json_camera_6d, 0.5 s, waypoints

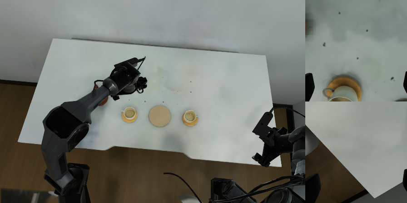R 429 182 732, 0 34 94, 65 -72 25, 99. L -110 -44 842, -13 24 96, 89 -39 22, 99. Camera 872, 1 -35 -94
{"right": {"position": [0.429, 0.182, 0.732], "rotation": [-0.761, -0.610, 0.221, 0.649, -0.717, 0.254], "gripper": 0.099}, "left": {"position": [-0.110, -0.044, 0.842], "rotation": [-0.429, -0.889, 0.158, 0.893, -0.392, 0.221], "gripper": 0.099}}

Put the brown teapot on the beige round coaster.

{"right": {"position": [0.429, 0.182, 0.732], "rotation": [-0.760, -0.612, 0.221, 0.650, -0.716, 0.255], "gripper": 0.100}, "left": {"position": [-0.258, -0.050, 0.825], "rotation": [-0.437, -0.844, 0.311, 0.899, -0.405, 0.165], "gripper": 0.100}}
